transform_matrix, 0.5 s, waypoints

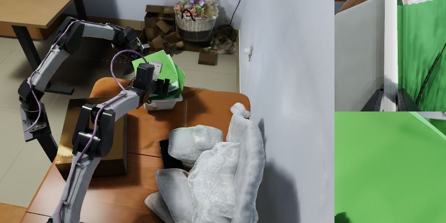R 521 162 142, 63 65 -43, 71 -71 -2, 90. L 542 344 94, 41 -86 -30, 11 -27 96, 11. Camera 166 -622 877, 31 60 -74, 89 -46 0
right matrix: 0.316 0.708 0.631 0.521 0.292 -0.706 0.645 0.162 0.903 -0.020 -0.430 0.142; gripper: 0.090
left matrix: 0.904 0.113 0.411 0.542 0.426 -0.274 -0.862 0.344 0.016 0.955 -0.295 0.094; gripper: 0.011

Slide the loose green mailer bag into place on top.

right matrix: 0.396 0.645 0.654 0.509 0.259 -0.762 0.594 0.146 0.881 -0.066 -0.469 0.129
left matrix: 0.904 0.114 0.412 0.542 0.427 -0.273 -0.862 0.344 0.015 0.955 -0.296 0.094; gripper: 0.000
